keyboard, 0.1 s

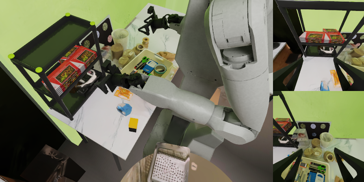R 42 675 983, -84 39 39, 42 0 91, 89. L -170 671 551, -82 37 43, 46 -2 89, 89. Camera 1022, 0 82 58, 100 0 0

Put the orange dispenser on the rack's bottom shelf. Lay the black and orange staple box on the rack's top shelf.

R> a2 f6 s3 i1 q2 l2 L> d6 f6 s4
